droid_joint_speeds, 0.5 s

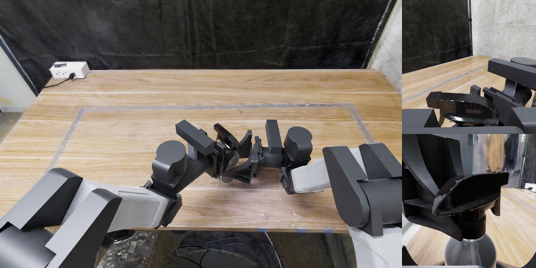R joints 6 137 71 65 -82 0, 450 -37 57, 5 100 0, 100 -5 0, 56. L joints -26 113 52 59 19 -1, 446 -37 128, 69 -72 -3, -72 -70 3, 28. Camera 34 19 634, 68 2 -73, 1 -100 -2

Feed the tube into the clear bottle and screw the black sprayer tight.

[0.00, 0.00, 0.00, 0.00, 0.00, 0.00, 0.79, 0.23, 0.22, 0.42, -0.26, 0.95, 0.08, 1.00]
